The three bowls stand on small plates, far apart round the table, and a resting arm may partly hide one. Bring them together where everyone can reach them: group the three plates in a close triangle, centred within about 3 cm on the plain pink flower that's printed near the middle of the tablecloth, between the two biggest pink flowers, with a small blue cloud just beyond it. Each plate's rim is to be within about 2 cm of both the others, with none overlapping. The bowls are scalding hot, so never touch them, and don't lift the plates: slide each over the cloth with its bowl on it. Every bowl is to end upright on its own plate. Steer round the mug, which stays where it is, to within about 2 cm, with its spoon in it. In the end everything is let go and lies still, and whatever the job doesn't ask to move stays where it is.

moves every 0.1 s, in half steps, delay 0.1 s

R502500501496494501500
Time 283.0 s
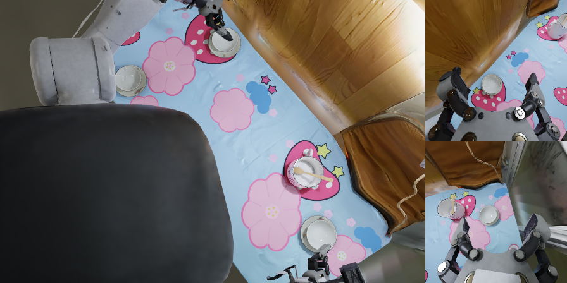C580 R581705206578556528533502406121e464701170 L520706371579560486481501402121e416688328

R504500501491490501500
R508502501478478503500
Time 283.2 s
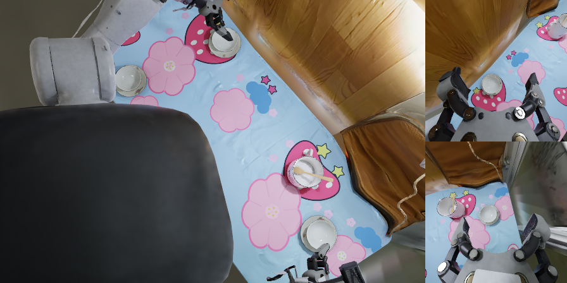C580 R581706206577557529535501406121e464701170 L520706371579560486481501402121e416688328

R511504504469466504500
R519502500461456504495
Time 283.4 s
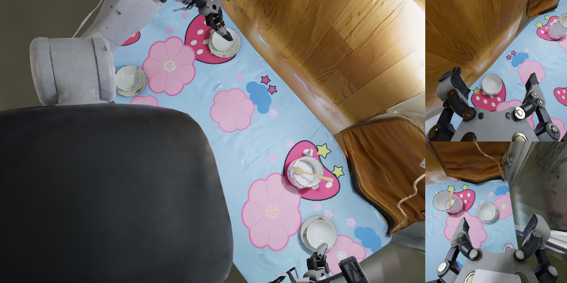C580 R581707207572561531545493411121e469700166 L520706371579560486481501402121e416688328

R523502500454448504495
R528504499454446504490
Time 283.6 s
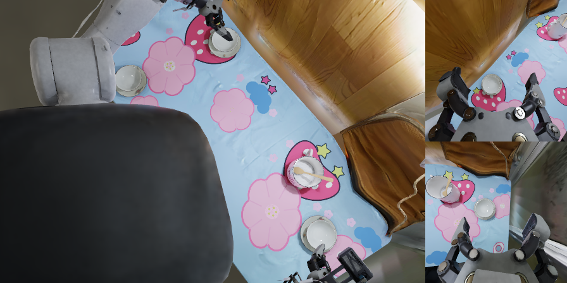C580 R582707207567566534556484419120e475699162 L520706371579560486481501402121e416688328

R530504500456446504492e601442433
R530508498456446506487e602430435
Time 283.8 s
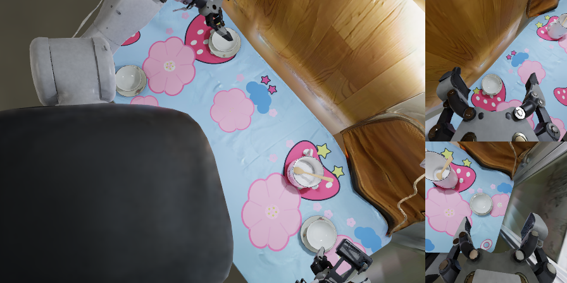C580 R584708208558573536572473436115e484696157 L520706371579560486481501402121e416688328

R533510490454444505491
R534514495453446507484
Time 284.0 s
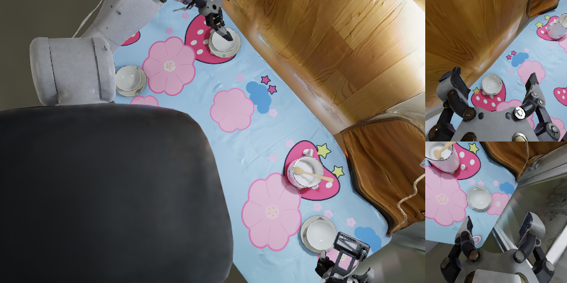C580 R587710208546582535587466464105e497687150 L520706371579560486481501402121e416688328

R534516501454448510488e599430502
R530524504450456517476e605412508
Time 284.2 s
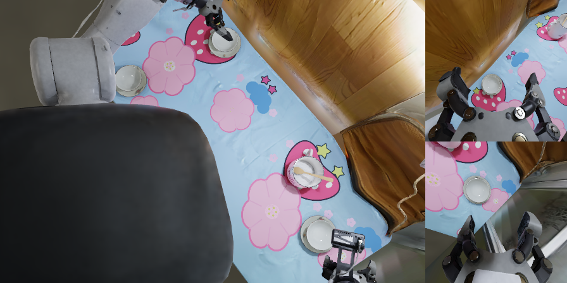C580 R589713209536589529593466488096e506681150 L520706371579560486481501402121e416688328

R531530489443464519481
R517556480448484522465
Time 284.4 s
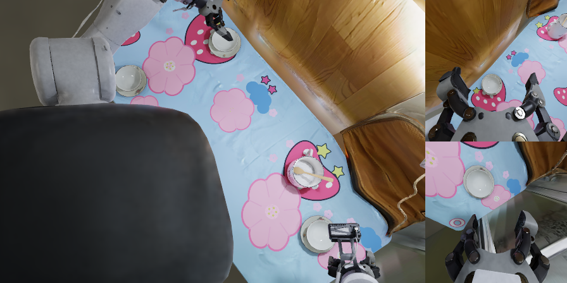C580 R591716209525595517596473509081e516673151 L520706371579560486481501402121e416688328

R507580467452502524474e569430547
R498600457483506524485
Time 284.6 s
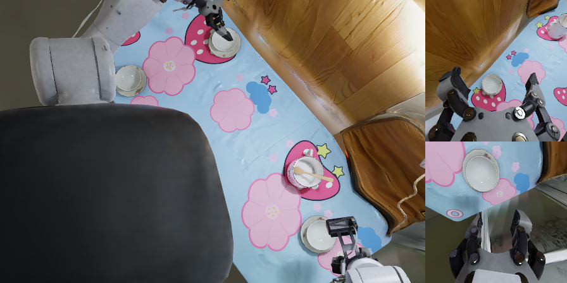C580 R592724207516599501597484516059e524665154 L520706371579560486481501402121e416688328

R498600455516506520500
R498588451527504520500
